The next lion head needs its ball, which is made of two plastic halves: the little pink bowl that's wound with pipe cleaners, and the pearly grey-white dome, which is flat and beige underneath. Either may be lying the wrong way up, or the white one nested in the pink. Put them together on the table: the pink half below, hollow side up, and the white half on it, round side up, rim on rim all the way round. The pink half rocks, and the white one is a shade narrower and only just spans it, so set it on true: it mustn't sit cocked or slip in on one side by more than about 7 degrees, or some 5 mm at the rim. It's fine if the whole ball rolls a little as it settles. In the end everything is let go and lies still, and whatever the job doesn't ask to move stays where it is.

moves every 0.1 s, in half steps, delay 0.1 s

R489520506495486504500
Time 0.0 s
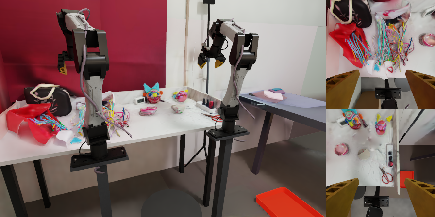C520 R569540538483590541593501536094 L404538474482589543593502536094

R478540510491470505500
R470554516489458511500
R462556519490450514500
R460554517493446520500
R455552517496444523500
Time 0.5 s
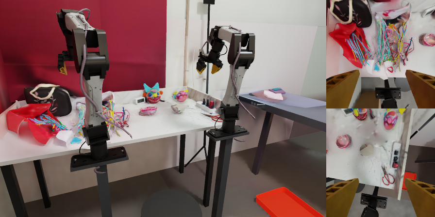C520 R567550539474592530585508551094 L404538474482589543593502536094

R453552518499446526500
R453550516502446527500
R453548516503446531500
R453548516505448535500
R453550518508450538500
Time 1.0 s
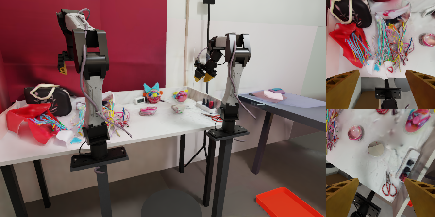C520 R560563543455588514564520574094 L404538474482589543593502536094

R453548516510450539500
R454546515513452540500
R453546516516454543500
R455544517517458545500
R455544517518460547500
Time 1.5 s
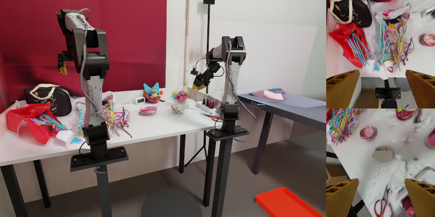C520 R553576547436577501536528589094 L404538474482589543593502536094

R455544517520462548500
R455542517523464549500
R457538516523470549500
R463530516524476547500
R469520514520480542500
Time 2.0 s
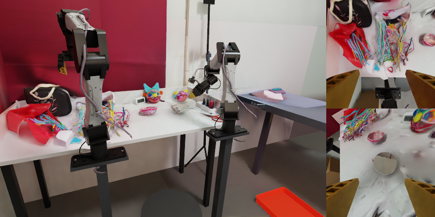C520 R546589550420560491509526596094 L404538474482589543593502536094

R476504509516488530500
R479502512514490527500
R482500513514492525500
R482506513511494524500
R482504515513494523500
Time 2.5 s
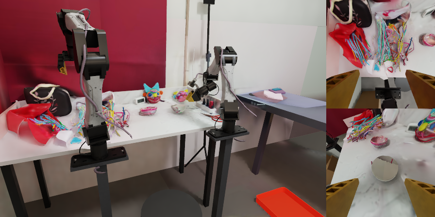C520 R543594551414549488497520598094 L404538474482589543593502536094

R484498515512494521500
R483500513510496522500
R485500516512496521500
R487496516512496519500
R488492513508498514500
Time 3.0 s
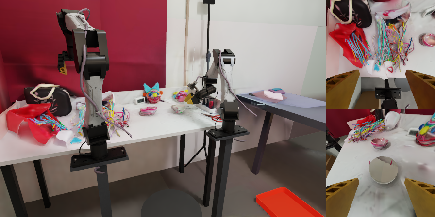C520 R541597551410542487493516598094 L404538474482589543593502536094

R491486516509500512500
R491484516508500510500
R493484515508500510500
R493484515508500510500
R495486515507500508500
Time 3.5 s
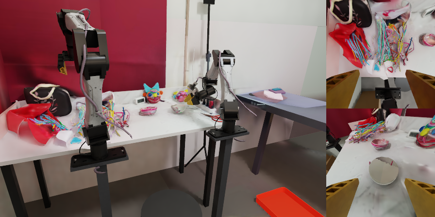C520 R540598552409540487492515599094 L404538474482589543593502536094

R496490512504500505500
R498496507
hold
hold
hold
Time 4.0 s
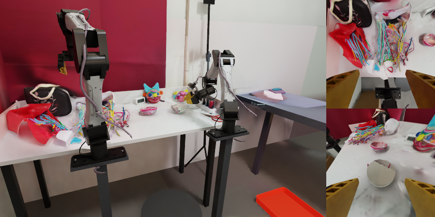C520 R540596553408537488492512599094 L404538474482589543593502536094

hold
R483522496
R469544490497500499500
R471542479487500499500
R469546463474502499500
R469544469480504499500
R474534469480502499500
